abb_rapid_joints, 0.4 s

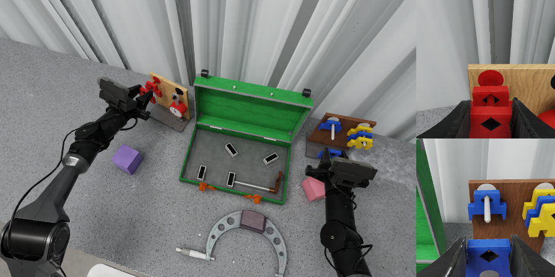R joints 10 98 -66 37 -17 -30, 520 -223 165, 97 6 -25, 6 -100 0, 36. L joints 10 109 -81 75 -24 -70, 560 334 167, 94 -23 -25, -24 -97 0, 35. Camera 156 12 807, 43 13 -89, 29 -96 0
T_ROB_R: MoveAbsJ [10.5,97.7,-66.0,36.9,-16.7,-30.2], vmax, fine, tool0;
T_ROB_R: g_MoveTo 35.6;
T_ROB_L: MoveAbsJ [9.6,109.0,-81.1,75.3,-24.2,-70.1], vmax, fine, tool0;
T_ROB_L: g_MoveTo 35.4;

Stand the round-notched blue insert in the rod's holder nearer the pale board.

T_ROB_R: MoveAbsJ [10.2,92.7,-61.4,13.7,-14.4,3.6], vmax, fine, tool0;
T_ROB_R: g_MoveTo 19.6;
T_ROB_L: MoveAbsJ [9.2,110.5,-83.5,76.6,-24.1,-71.5], vmax, fine, tool0;
T_ROB_L: g_MoveTo 19.5;
